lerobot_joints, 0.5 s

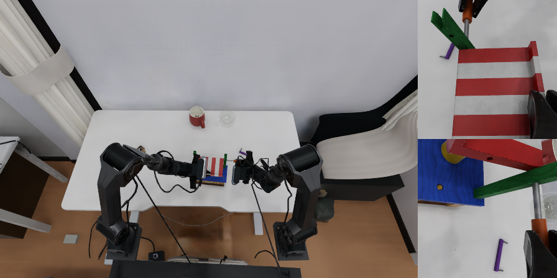R joints 21 112 -21 -10 -49 -63, 315 -140 159, 67 42 -62, 70 -7 71, 12. L joints -31 116 -42 66 -34 -3, 257 -1 156, 12 -72 -69, -96 9 -26, 5. Camera -135 -16 1090, 52 1 -85, 1 -100 -1
{"right_j1.pos": 21.5, "right_j2.pos": 112.0, "right_j3.pos": -21.3, "right_j4.pos": -9.8, "right_j5.pos": -49.4, "right_j6.pos": -63.4, "right_grip.pos": 12, "left_j1.pos": -31.1, "left_j2.pos": 115.5, "left_j3.pos": -42.3, "left_j4.pos": 65.8, "left_j5.pos": -34.3, "left_j6.pos": -3.1, "left_grip.pos": 5}

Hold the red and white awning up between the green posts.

{"right_j1.pos": 22.6, "right_j2.pos": 111.8, "right_j3.pos": -21.9, "right_j4.pos": -8.7, "right_j5.pos": -48.3, "right_j6.pos": -63.3, "right_grip.pos": 9, "left_j1.pos": -31.1, "left_j2.pos": 115.5, "left_j3.pos": -42.3, "left_j4.pos": 65.7, "left_j5.pos": -34.2, "left_j6.pos": -3.1, "left_grip.pos": 0}
